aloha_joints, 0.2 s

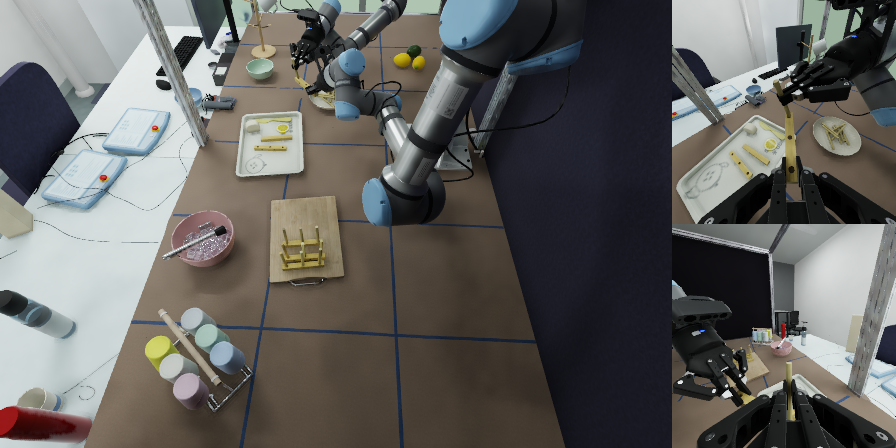R joints 44 -61 83 2 105 26, 565 -96 301, 41 86 -30, 90 -43 -1, 9. L joints -30 -127 -100 -129 -91 -27, 494 -23 248, 46 -57 -68, -77 -63 0, 18. Camera 357 1109 1015, 3 -57 -82, -100 -4 -1
[-0.519, -2.225, -1.741, -2.253, -1.583, -0.463, 0.20, 0.764, -1.072, 1.456, 0.041, 1.834, 0.446, 0.10]

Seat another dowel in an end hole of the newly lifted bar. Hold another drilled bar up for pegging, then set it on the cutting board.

[-0.519, -2.225, -1.741, -2.253, -1.583, -0.463, 0.00, 0.761, -1.068, 1.449, 0.043, 1.832, 0.445, 0.00]
